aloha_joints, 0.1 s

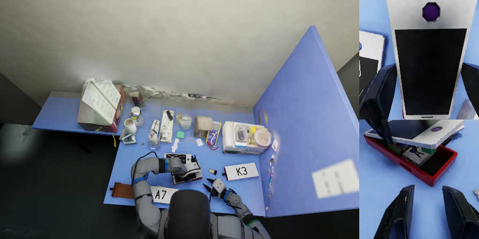R joints 8 -50 29 -12 27 -6 24, 201 -100 38, 52 73 -44, 81 -58 0, 29. L joints -84 40 -87 -10 -88 59 9, 234 0 50, 9 -33 -94, -96 -28 0, 64. Camera 6 42 1026, 50 2 -87, 8 -100 2
[-1.466, 0.697, -1.514, -0.173, -1.539, 1.024, 0.160, 0.78, 0.138, -0.868, 0.512, -0.218, 0.470, -0.097, 0.422, 0.36]

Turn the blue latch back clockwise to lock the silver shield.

[-1.486, 0.641, -1.531, -0.107, -1.567, 1.073, 0.175, 0.64, 0.138, -0.868, 0.512, -0.218, 0.470, -0.096, 0.422, 0.37]
